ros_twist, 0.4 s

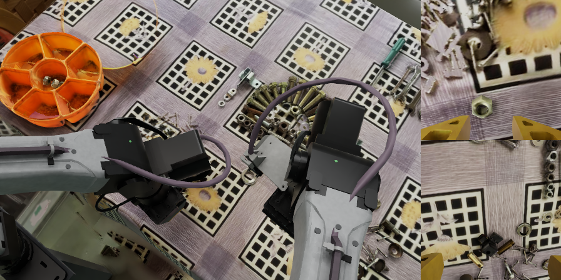R 367 -106 119, 18 6 -98, 98 -6 18, 69. L 234 80 44, 7 -6 -100, -15 -99 4, 28. Camera 154 -91 749, 29 23 -93, 61 -79 0

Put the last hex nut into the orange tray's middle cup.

right_twist: {linear: {x: 0.000, y: 0.000, z: 0.000}, angular: {x: 0.00, y: 0.00, z: 0.00}}
right_gripper: {position: 0.070}
left_twist: {linear: {x: -0.006, y: 0.010, z: -0.037}, angular: {x: 0.08, y: 0.11, z: 0.00}}
left_gripper: {position: 0.028}
